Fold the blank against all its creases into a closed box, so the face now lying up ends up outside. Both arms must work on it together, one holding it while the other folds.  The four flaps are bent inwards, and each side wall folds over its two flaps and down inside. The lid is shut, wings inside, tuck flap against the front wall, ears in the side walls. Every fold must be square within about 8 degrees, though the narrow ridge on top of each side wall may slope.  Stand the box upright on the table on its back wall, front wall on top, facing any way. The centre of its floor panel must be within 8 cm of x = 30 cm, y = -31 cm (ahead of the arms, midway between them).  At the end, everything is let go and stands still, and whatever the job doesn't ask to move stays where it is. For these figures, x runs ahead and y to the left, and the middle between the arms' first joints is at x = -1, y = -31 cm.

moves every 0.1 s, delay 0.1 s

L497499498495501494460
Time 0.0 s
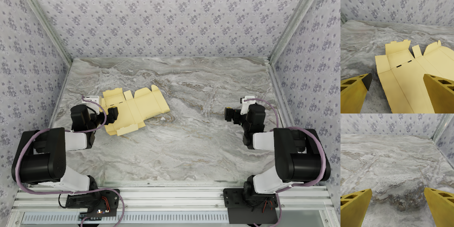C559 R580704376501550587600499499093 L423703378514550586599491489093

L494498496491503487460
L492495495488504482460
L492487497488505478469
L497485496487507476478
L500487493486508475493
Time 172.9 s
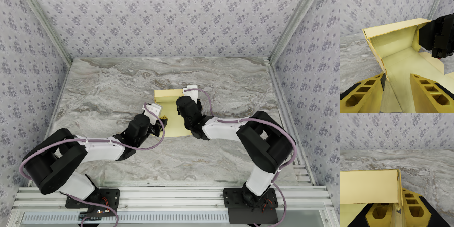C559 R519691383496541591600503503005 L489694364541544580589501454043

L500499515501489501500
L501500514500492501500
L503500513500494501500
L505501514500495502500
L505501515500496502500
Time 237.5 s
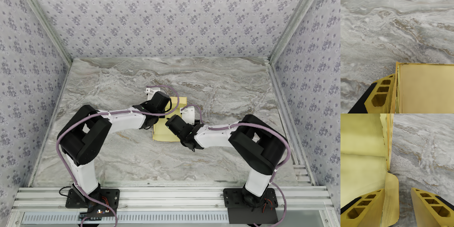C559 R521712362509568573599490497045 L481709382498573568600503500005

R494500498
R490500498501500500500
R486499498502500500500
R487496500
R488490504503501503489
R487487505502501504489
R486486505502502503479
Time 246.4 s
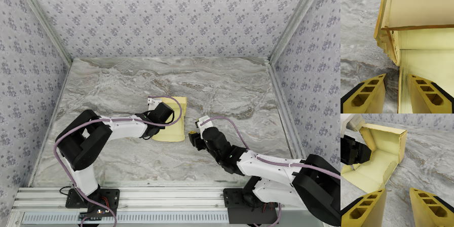C559 R528700346464555575591503542040 L481714370495577563600508498035

R485482500509473508500 L507491492497499501500
R487481500510471508500 L506496492497498501500
R491483502509478507500 L506496494
R491484499509477507500 L507496496
R489484497509475507500 L506499497
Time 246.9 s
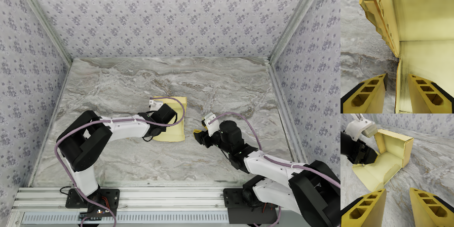C559 R530698348444549567578505562040 L481714366491581558599512498035

R494487499508477507500 L506500497
R495490498508476506500 L506501497
R493489496508474506500 L506503497
R493488497508475506500 L505503497
R491485498508480506500 L505502497
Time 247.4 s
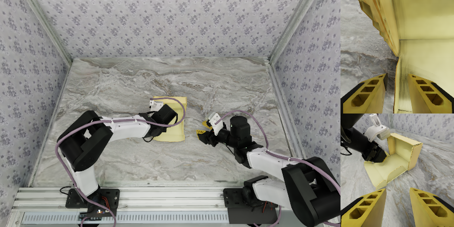C559 R532698347427543553561506579040 L481715365491582557599512498035

R489482501508485505500 L505501498
R489481503508490505500 L504500498
R491482506506494504500 L504501498
R493484508505496504500 L504501498
R494485508505496503500 L504501499
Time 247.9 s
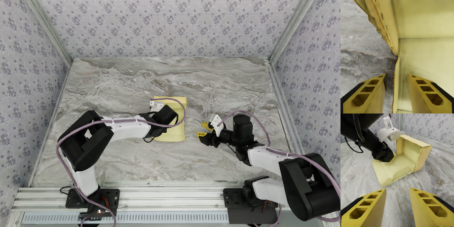C559 R531697345420540545551505586040 L482715365491582557599512498035

R495488507504497503500 L502500500
R497493504503498502500
R499498502 L501499501
hold
hold
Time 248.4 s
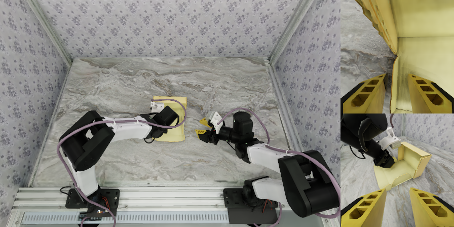C559 R529694347418536544548503588040 L482715364491582557599512499035

hold
hold
hold
hold
hold
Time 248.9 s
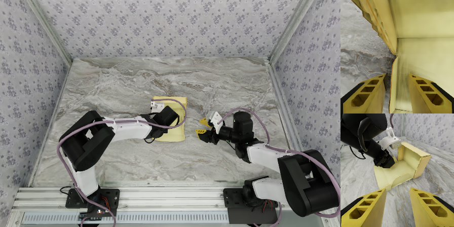C559 R529694347418535544548502588040 L482715365491581558599512499035

L499499500500502500484
L498498500500503500484
L497498500500503500491
L498496500500504500500
L500494501500504499480
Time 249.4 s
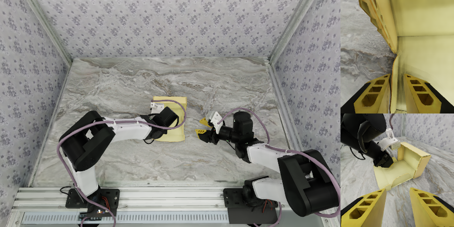C559 R529694347418535544548503588040 L482716364491581558599512498020

L501493501500503499480
L501492501500502498494
L501491501
L501492501
L501493501
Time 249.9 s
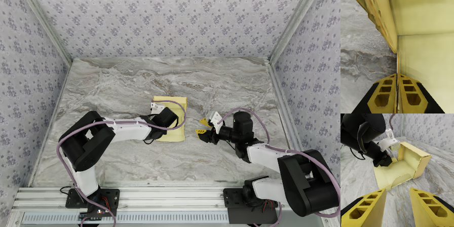C559 R529694347418535544548503588040 L482716364491581558599513496001

L501495501500501498535
L500498500500501499535
L500501499500500500523
hold
hold
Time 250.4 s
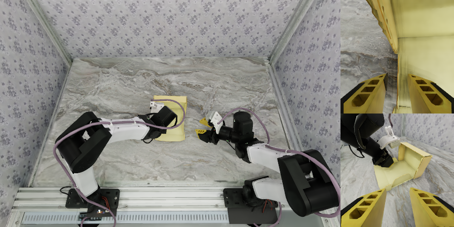C559 R529694347418535544548503588040 L482714364493581558599512495034

hold
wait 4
L501501500500500501480
L501501500500500502480
L501501500500500502474
L500501501500500502485
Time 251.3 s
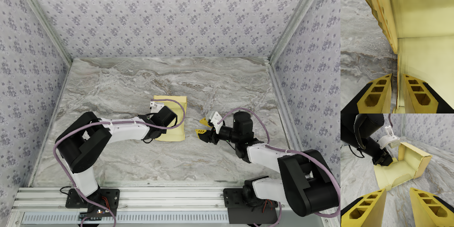C559 R529694347418535544548502588040 L482714364493581558599512495010

hold
hold
hold
hold
hold
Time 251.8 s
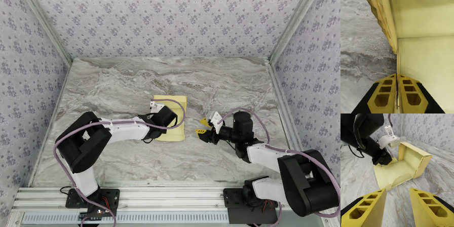C559 R529694347418536544548502588040 L482714364493581559599512495001

hold
hold
L498501499
L498500499
L498501499
L498501499
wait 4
L499500499499500500537
L499500500499500500537
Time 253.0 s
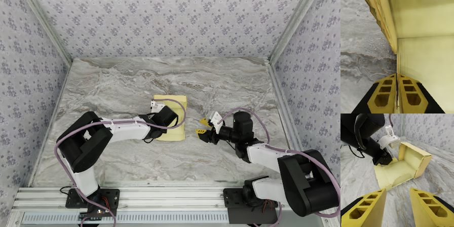C559 R529694347418536544548502588040 L482714365492581559599513495007

L500500500500500500524
hold
L501499501
L501499501
L501499501
L501499501
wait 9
L502486501
L502473500
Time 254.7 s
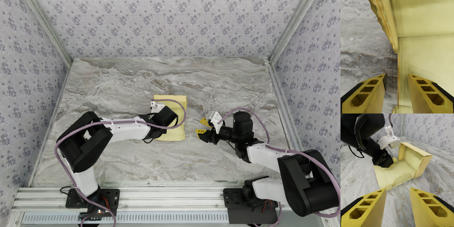C559 R529694347418536544548502588040 L482714364492581558599514495036

L503460500
L502449499
L501449499499508498515
L499457497498516497515
L499465496496523496508
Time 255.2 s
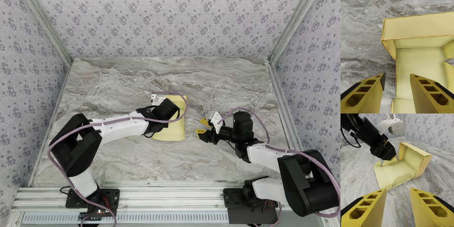C559 R529694347418536544548502588040 L484703366494579560599511495043

L500470496495527495500
L502474495494530494500
L506477493494532493500
L511484494494534495515
L514489495495535496515
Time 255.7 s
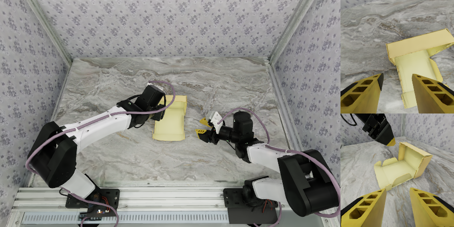C559 R529694347418536544548502588040 L483690369515580558594505467054

L518492498496536497508
L520490501497536497500
L521490504497536498500
L521496503496536499500
L519501500494536500500
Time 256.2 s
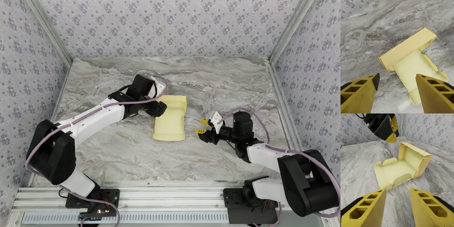C559 R529694347418536544548502588040 L486687373533581548577505437065

L517501498494536500500
L516499497494536499500
L516499496494536499500
L515500495494536499500
L515501493493536499500
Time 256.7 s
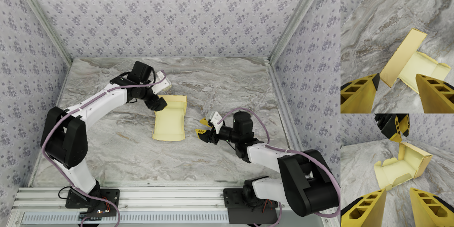C559 R529694347418536544548502588040 L489687378543583534553507415065

L511501488492527498500
L509501487492525497500
L508500486491524497500
L509499490492523497500
L508500490492523497500
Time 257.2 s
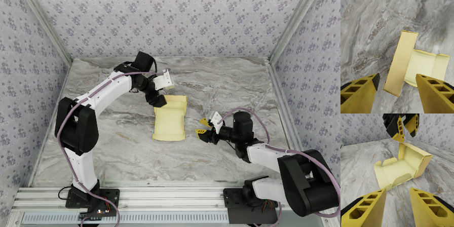C559 R529694347418536544548502588040 L493687381548585519525508403065

L507501487491523497500
L507500487490523497500
L505500485490518497500
L502501481490512496500
L501501478489508496500
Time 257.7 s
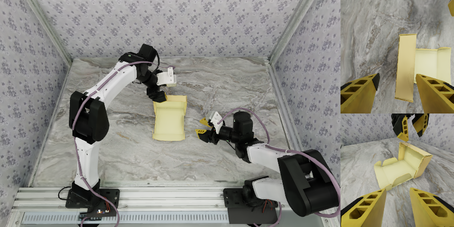C559 R529694347418536544548502588040 L495687385549587508501509400065

L502499481490505495500
L502499484491504495500
L503498486491503494500
L503498488492502495500
L504498491494502496500
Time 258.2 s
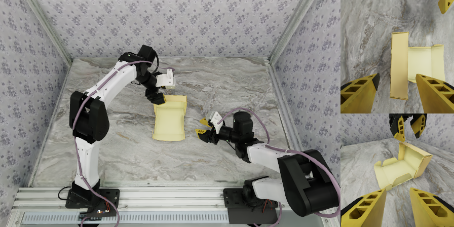C559 R529694347418536544548502588040 L495688383549587503497505400065

L504499494496501497500
L503499496498501498500
L502500498
hold
hold
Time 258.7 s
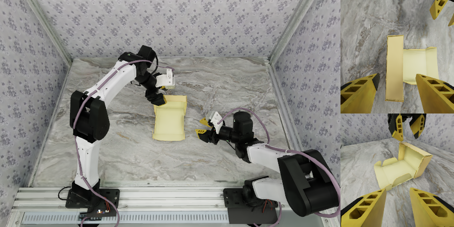C559 R529694347418536544548502588040 L496687380553585497496500400065

hold
L503509504500500500495
L506515506500500500495
L507518507500500500494
L506518506501500500495
L506514506
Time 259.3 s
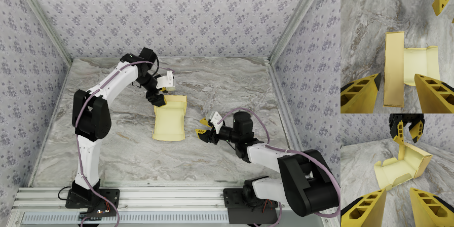C559 R529694347418536544548502588040 L496691380552585495496497400060

L505513505503500499500
L504512504
L503512503
L503513503
L503515502
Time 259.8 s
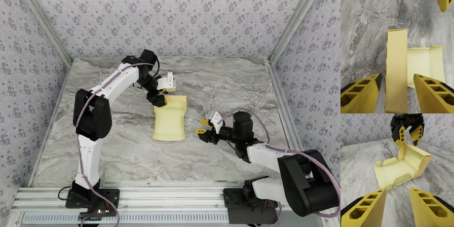C559 R529694347418536544548502588040 L496693381552585496495498400057

L503515502
L504513503
L503511503502500499495
L503509503502500500495
L503508502502500500494
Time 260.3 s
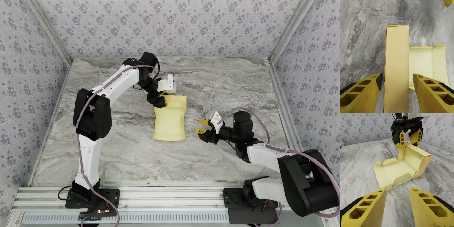C559 R529694347418536544548502588040 L496696381552585496495498400054

L503507501501500500494
L503506502501500500494
L502505501501500500494
L502504501501500500494
L501503500501500500494
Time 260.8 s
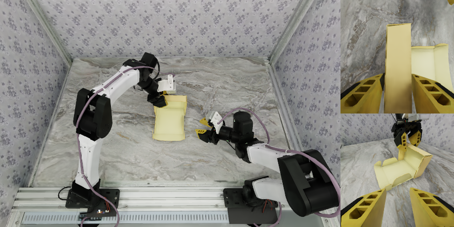C559 R529694347418536544548502588040 L496698382552585497495499400044

L501500500500500500494
L501499500500500500494
L501499500500500500494
L501499500500500500494
L501499500500500500495
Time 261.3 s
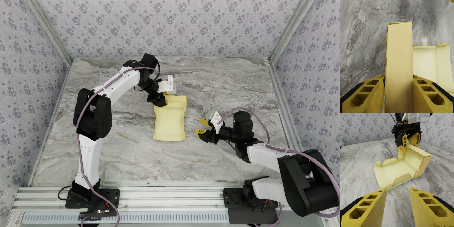C559 R529694347418536544548502588040 L497699382553585497495499400036

L500499500500500500495
L499499501500499500507
L499499501
hold
hold
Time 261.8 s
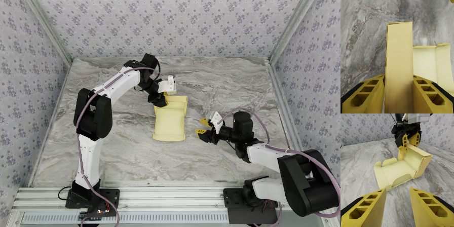C559 R529694347418536544548502588040 L497699382553585497495499400036

L499488500
L499478500
L499468501
L499460500
L498471497
L496485493497500502500
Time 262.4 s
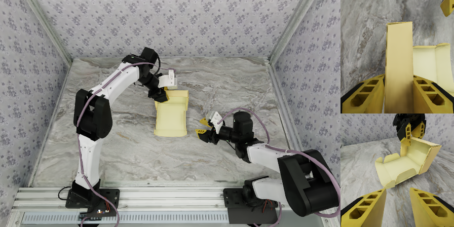C559 R529694347418536544548502588040 L498692384554584500495503400036

L495495491496500502500
L496496493497500502500
L497495495
L497495495
L498495497
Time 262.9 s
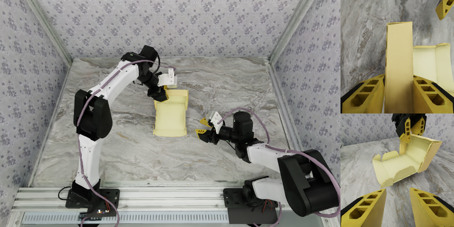C559 R529694347418536544548502588040 L498689383553585498496501400036

L498496498
L499496500
L499497500
L499497501
L500497501
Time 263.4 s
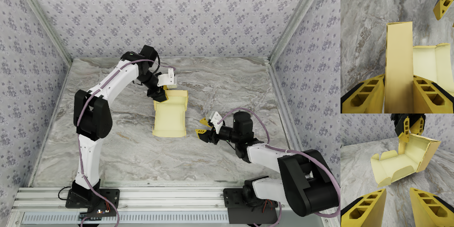C559 R529694347418536544548502588040 L497688382553585497496499400036

L500497501
L499498501
L500498501
hold
hold
hold
L500498501
hold
L500498500
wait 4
R499511505500493501460
R498523511501487502460
R495529514503481504481
R490522512508478507500
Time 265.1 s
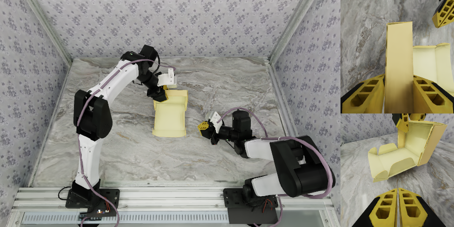C559 R530700349417539540547507588000 L497688382552585497496499400036

R485513509513476509500
R484514507513476509500
R484506502511482507500
R484498498509488505500
R476491495508492504500
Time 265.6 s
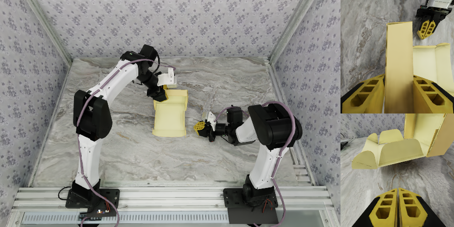C559 R527713354408534522526508596000 L497688382553585498496500400036

R468492495506494504500 L499502499
R472495495503495503500 L500502499
R475497500 L500502499
R478496504 L500502499
R478497505 L500502500
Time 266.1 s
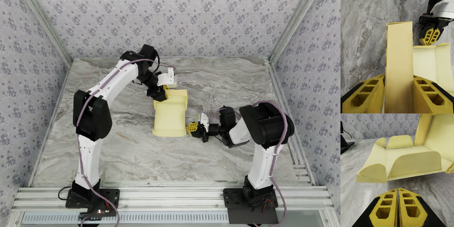C559 R519712352406530517519504598000 L497687382553585498496500400036

R482499502 L500502500
R490494502
R496488503
R496483502
R496477501
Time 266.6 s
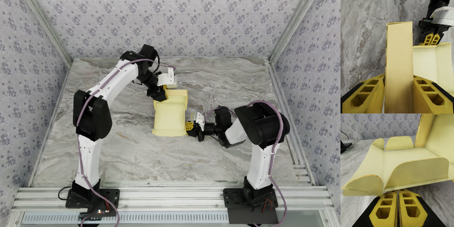C559 R515711353406530518520504598000 L497688382553585498496500400036

R496479501
R496486500
R496493499
R497495498
R497495498
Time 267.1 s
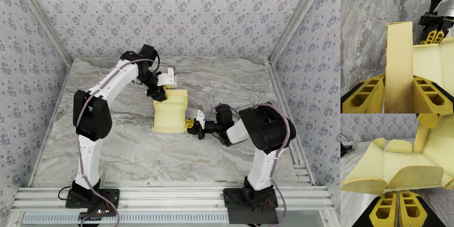C559 R514707354406530519520503598000 L497688382553585498496500400036

R496494499
R497494499
R498495500
R499497500
hold
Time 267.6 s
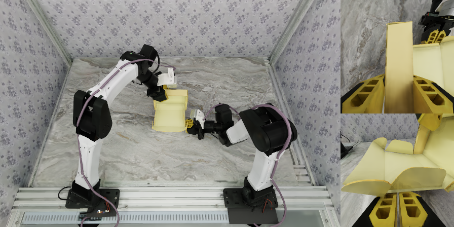C559 R514706353406530518520504598000 L497688382553585498496500400036

R499496500
R499493500
R500491500
R500490500
R500491500
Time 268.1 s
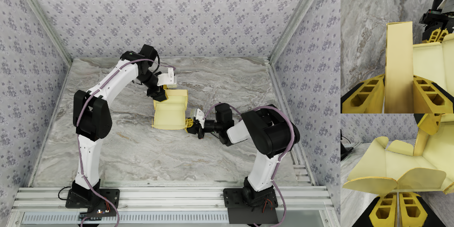C559 R514704353406529518520503598000 L497688382553585498496500400036

R500493500
R500493501
R500493501
R500492502
R500491503
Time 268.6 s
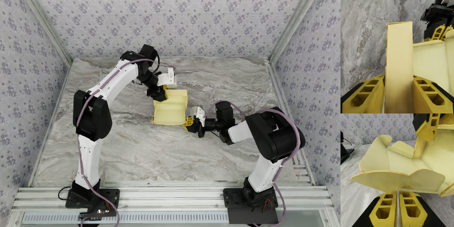C559 R514701354406530519520503598000 L497688382553585498496500400036

R500491504
R500492503
R501495502
R501498501
hold
